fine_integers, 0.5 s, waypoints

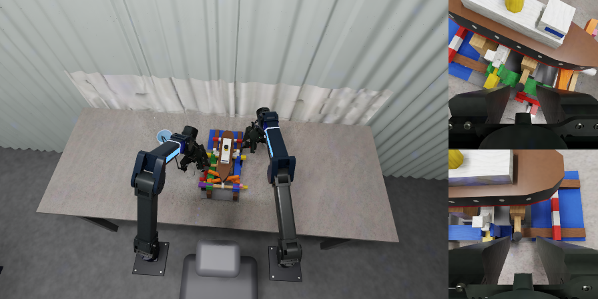R 519 -97 124, -2 50 -86, 100 -5 -6, 37. L 411 73 133, 6 -48 -87, -94 -32 11, 39. Camera -82 -27 1173, 47 2 -88, 4 -100 0
51917,-9690,12377,-19720,-18430,-4719,3711,41121,7324,13256,22403,-15501,4782,3946

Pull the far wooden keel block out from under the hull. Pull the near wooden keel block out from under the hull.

51263,-9774,11834,-19706,-18250,-4308,3774,41433,7754,12853,22733,-15487,4746,4012
